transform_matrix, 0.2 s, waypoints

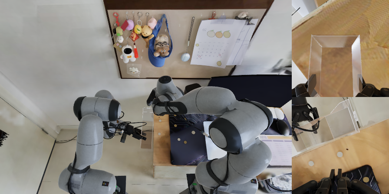R 450 -71 122, -3 0 -100, 91 -42 -3, 10. L 352 49 -62, -32 -90 -30, 68 1 -73, 81. Camera -116 24 1159, 56 1 -83, -2 -100 -3
right matrix: 0.418 0.908 -0.033 0.450 0.908 -0.419 0.001 -0.071 -0.013 -0.030 -0.999 0.122; gripper: 0.010
left matrix: -0.661 0.681 -0.315 0.352 0.437 0.008 -0.899 0.049 -0.610 -0.732 -0.303 -0.062; gripper: 0.081

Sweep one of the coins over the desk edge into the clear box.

right matrix: 0.261 0.965 -0.004 0.450 0.965 -0.261 0.004 -0.080 0.003 -0.005 -1.000 0.096
left matrix: -0.660 0.690 -0.297 0.351 0.417 0.008 -0.909 0.040 -0.625 -0.724 -0.293 -0.073; gripper: 0.042
